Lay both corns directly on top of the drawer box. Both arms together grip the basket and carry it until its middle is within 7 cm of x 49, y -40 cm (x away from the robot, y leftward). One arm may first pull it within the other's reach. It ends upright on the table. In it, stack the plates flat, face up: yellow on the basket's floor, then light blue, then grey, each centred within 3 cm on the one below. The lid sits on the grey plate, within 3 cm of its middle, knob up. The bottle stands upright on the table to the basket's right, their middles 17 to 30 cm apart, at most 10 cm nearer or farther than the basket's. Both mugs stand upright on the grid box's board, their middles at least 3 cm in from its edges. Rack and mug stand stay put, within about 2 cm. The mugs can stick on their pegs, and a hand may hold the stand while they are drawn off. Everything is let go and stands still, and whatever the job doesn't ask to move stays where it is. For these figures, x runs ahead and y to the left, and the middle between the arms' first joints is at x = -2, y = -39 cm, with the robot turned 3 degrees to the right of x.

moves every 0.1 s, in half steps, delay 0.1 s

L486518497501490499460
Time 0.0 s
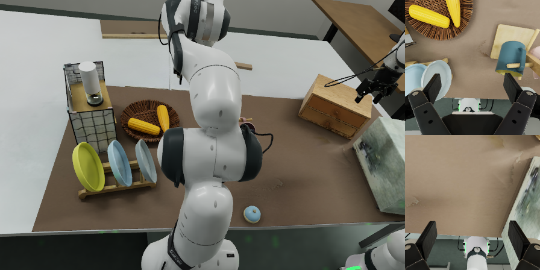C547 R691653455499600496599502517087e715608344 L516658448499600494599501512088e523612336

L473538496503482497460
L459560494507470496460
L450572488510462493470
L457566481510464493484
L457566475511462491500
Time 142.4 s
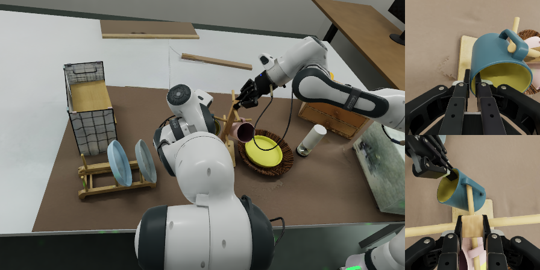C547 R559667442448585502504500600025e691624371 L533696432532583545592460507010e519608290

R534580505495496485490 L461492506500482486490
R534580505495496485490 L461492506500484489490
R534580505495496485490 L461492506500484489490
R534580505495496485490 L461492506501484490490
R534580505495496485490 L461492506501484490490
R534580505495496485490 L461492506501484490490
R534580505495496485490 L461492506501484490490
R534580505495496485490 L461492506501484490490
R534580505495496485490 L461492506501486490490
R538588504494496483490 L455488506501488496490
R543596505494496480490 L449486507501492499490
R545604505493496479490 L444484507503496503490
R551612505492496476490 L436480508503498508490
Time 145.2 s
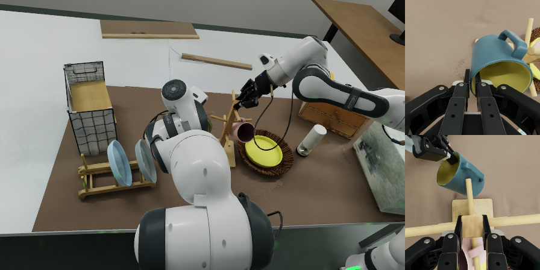C547 R559667442448585502504500600025e691624371 L523694433526586545596470501010e519608290

R548612505493496479490 L482478507501504504491
R548612505493496479490 L482478507501506504491
R548612505493496479490 L482478507501506504491
R548612505493496479490 L483480509
R548612505493496479490 L485480507
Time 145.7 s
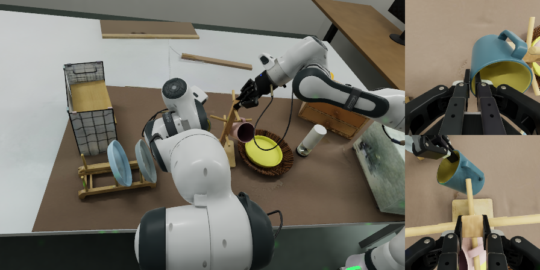C547 R559667442448585502504500600025e691624371 L522694433525586544596473499010e519608290

R548612505493496479490 L486482506
R548612505493496479490 L486482506
R548612505493496479490 L486482506
R547612503493496479490 L489482506
R548612505493496479490 L494488506
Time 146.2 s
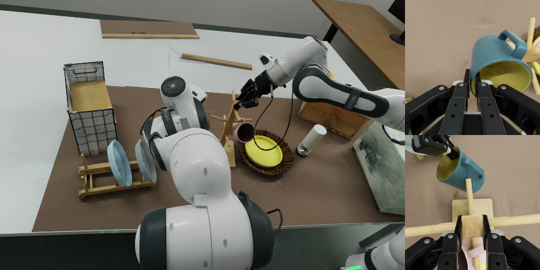C547 R559667442448585502504500600025e691624371 L521693433525586544596473498010e519608291

R548612505493496479490 L500494503
R548612505493496479490
R548612505493496479490 L504502501
R548612505493496479490 L503502500
R548612505493496479490
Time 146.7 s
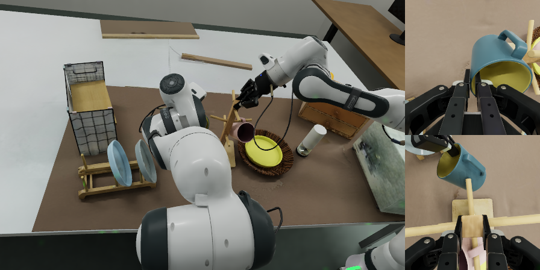C547 R559667442448585502504500600025e691624371 L520692434525586544596474498010e520608291

R547612503493496479490
R547612503493496479490
R548612505493496479490
R548612505493496479490 L480494506500502500491
R548612505493496479490 L458488512500506503491
R547612503493496479490 L440486534497516506491
R547612503493496479490 L430488552495524511491
R547612503493496479490 L437492559492526511491
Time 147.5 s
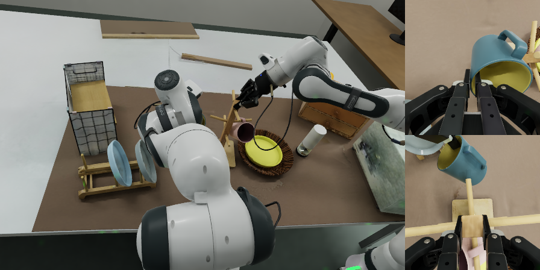C547 R559667442448585502504500600025e691624371 L515690435525587543597475494010e520608294

R548612505493496479490 L438496570492530514491
R548612505493496479490 L438500576489534517491
R547612503493496479490 L443500570490530516491
R547612503493496479490 L436498569489532517491
R548612505493496479490 L429498568489534520491
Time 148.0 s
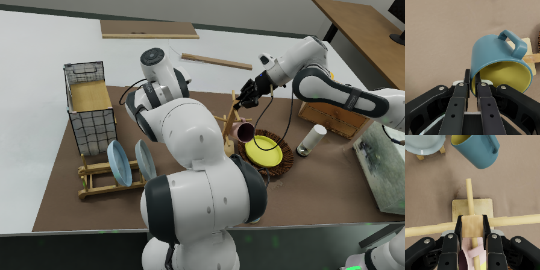C547 R559667442448585502504500600025e691624371 L505688446526590536596482477010e519607309

R547612503493496479490 L435496556490530519491
R547612503493496479490 L425496552489532520491
R548612505493496479490 L416496547488536521491
R547612503493496479490 L421496538489530520491
R547612503493496479490 L409494534490532521491
